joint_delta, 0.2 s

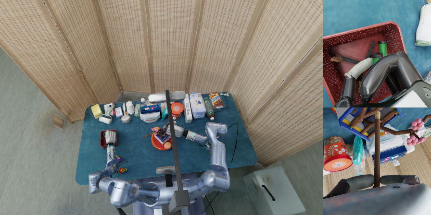R joints 78 -78 -31 -92 -81 99 -62, 418 -41 264, 70 31 -64, -10 93 34, 7, tips -7 96 109, -23 112 142, -32 80 99, -43 85 79, -59 88 69. L joints -21 -100 -24 -55 -105 -60 -115, 468 437 43, 36 27 -89, 93 -22 31, 16, tips 12 96 115, 34 118 142, 27 81 76, 46 85 70, 60 86 57. Camera -117 35 1324, 54 -3 -84, -8 -100 -2

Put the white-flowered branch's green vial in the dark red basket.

R500500500500500500500493t500500500i500500500l500500500 L498500500502500501499517t501498504i500504501l500500500
